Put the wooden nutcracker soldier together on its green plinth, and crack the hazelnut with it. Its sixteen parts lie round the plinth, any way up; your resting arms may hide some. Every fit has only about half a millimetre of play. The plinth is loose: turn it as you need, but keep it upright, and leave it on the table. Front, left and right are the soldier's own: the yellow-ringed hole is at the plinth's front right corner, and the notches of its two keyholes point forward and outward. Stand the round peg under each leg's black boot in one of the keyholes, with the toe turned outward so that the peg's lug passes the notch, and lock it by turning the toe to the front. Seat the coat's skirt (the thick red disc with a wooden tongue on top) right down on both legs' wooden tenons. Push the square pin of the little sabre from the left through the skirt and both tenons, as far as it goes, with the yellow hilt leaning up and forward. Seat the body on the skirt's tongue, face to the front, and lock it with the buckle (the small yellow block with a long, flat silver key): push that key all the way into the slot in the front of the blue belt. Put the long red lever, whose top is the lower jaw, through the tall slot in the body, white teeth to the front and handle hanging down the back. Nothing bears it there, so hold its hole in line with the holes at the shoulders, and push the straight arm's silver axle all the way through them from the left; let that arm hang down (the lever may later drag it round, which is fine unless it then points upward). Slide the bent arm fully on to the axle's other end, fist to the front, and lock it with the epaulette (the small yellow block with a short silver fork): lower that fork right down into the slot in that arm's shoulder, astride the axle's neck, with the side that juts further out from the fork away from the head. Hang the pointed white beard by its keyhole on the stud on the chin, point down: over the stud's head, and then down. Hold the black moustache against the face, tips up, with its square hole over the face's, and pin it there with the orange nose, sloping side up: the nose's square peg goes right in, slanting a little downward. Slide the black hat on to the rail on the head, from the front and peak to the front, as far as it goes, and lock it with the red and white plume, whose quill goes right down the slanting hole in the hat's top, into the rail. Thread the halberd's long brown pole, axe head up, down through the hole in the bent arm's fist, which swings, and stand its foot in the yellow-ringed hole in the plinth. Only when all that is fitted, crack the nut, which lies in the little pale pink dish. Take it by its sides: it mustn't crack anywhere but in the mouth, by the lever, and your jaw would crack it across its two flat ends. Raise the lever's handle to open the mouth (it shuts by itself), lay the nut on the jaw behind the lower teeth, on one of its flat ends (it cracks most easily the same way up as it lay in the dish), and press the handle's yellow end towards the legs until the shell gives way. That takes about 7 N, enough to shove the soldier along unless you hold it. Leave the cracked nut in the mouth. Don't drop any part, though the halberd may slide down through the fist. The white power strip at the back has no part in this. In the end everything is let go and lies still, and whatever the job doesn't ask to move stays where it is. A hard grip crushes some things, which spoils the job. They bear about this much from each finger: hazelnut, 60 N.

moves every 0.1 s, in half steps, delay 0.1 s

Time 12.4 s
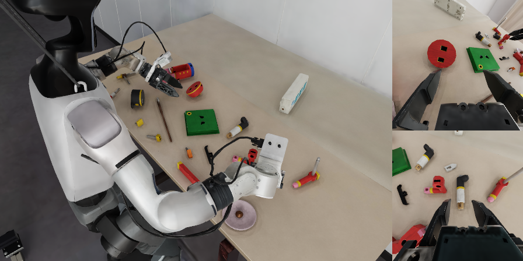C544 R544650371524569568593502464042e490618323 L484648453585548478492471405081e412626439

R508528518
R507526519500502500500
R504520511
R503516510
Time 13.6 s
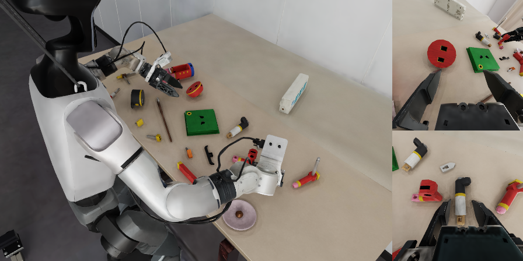C544 R547657378525569568593502463042e492620330 L484648453585548478492471405081e412626439

R498504504501500502466
R498504504501500502480
R498504504501500502490
R498504504501500502490
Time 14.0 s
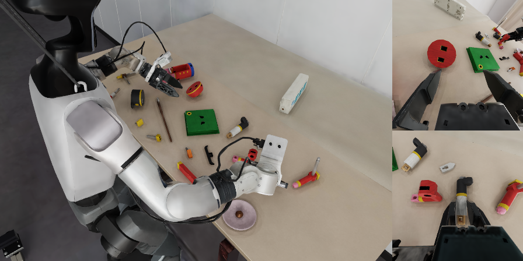C544 R547657378526569568593502463019e492620330 L484648453585548478492471405081e412626439

R497504502500500500490
R498504501
hold
R497504499
hold
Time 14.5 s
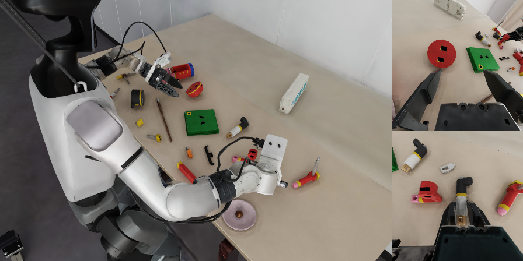C544 R547657378526568568593501463019e492621330 L484648453585548478492471405081e412626439

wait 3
R497498499
R497492499
R497480499
R502468499
R505452504502494499490
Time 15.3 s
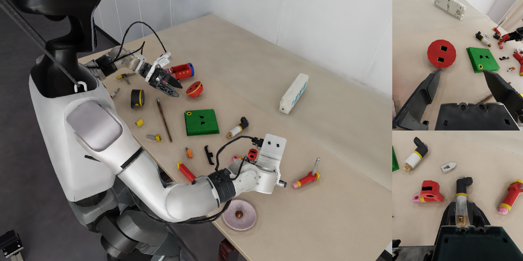C544 R546656378525570567593502463019e492620330 L484648453585548478492471405081e412626439

R509440511502488496490
R509434523499478491490
R502440531497470490490
R498446536493462488490
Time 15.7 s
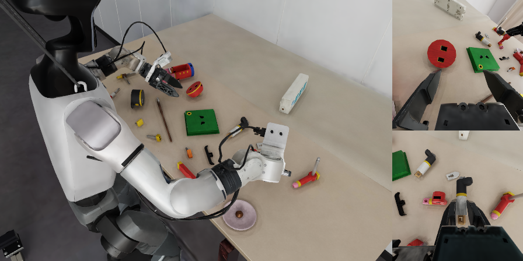C544 R546648381520570569596501472019e495616330 L484648453585548478492471405081e412626439

R496450537490460487490
R490454538489458485490
R486458536488460484490
R481460534489460481490
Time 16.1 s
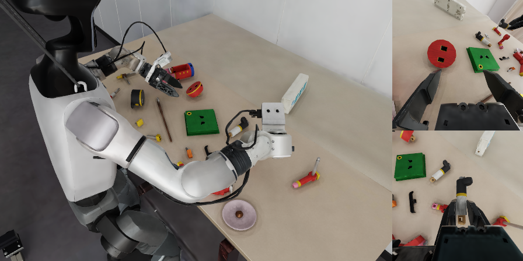C544 R544640389507572569600494497019e499611335 L484648453585548478492471405081e412626439

R478460534488460479490
R475462533488460479490
R474460534489458477490
R471462533489460477490
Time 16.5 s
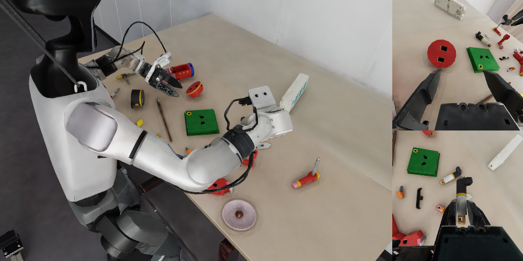C544 R539634395497578563595484525019e502607339 L484648453585548478492471405081e412626439

R466464534489460474490
R465468532489460474490
R465470532489460474490
R466472529488462472490
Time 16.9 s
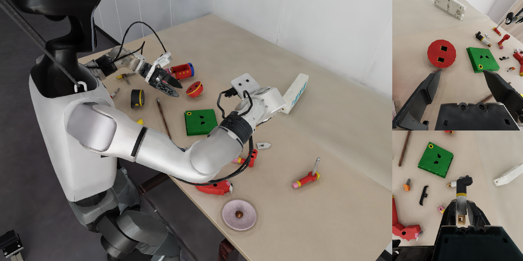C544 R533631400493582556585476546019e503604342 L484648453585548478492471405081e412626439

R466474529490462471490e507470508
R465478527489464469490e506468506
R462480527490464471490
R462486527488464472490
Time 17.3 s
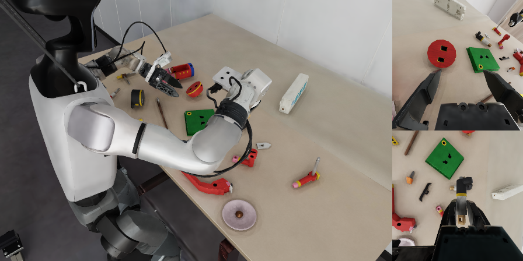C544 R526629404495588547568468566019e504601344 L484648453585548478492471405081e412626439

R468484525489466469490
R470488524490468467490
R472490523490468467490
R475490524489470465490e503470517
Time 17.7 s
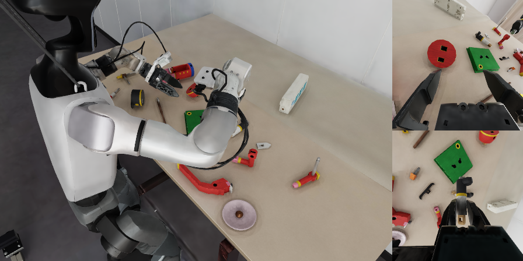C544 R518629409501592538544465583019e505598347 L484648453585548478492471405081e412626439

R476490523489470465490e503466521
R478498522486472464490
R478504522487472466490
R485500525490474462490
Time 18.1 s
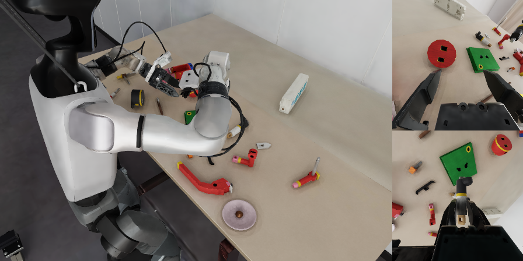C544 R513630412511594532522466591019e505595350 L484648453585548478492471405081e412626439

R488498523490476462490
R490496527488476460490
R493496527490478459490e494470538
R496496528489478458490e491468540
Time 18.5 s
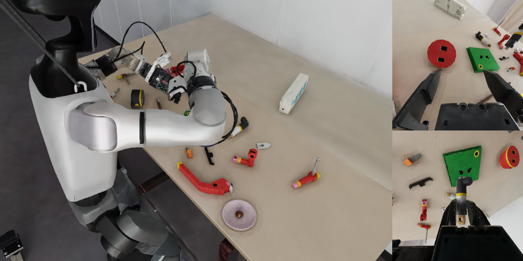C544 R508632416528592527497473596019e504594358 L484648453585548478492471405081e412626439

R496500528490480459490
R495504531488480460490
R500498532489482458490
R503494537491484457490
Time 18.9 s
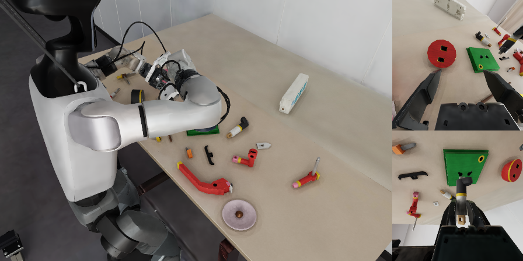C544 R505635420542588525479483596018e502591365 L484648453585548478492471405081e412626439

R506494538490486455490e472476556
R508496537493488460490e470476552
R512496532496492465490
R512500525497496474490
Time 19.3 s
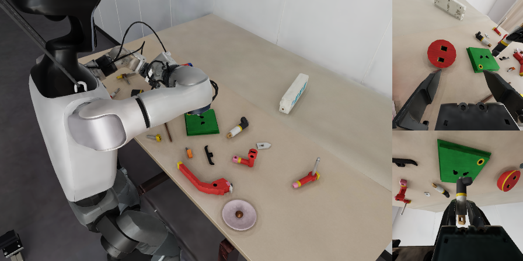C544 R503638426559577524464499593018e497589374 L484648453585548478492471405081e412626439

R514490520502498483490
R515488517504500486490
R512490516505500488490e486486515
R510494517504500486490e483486519
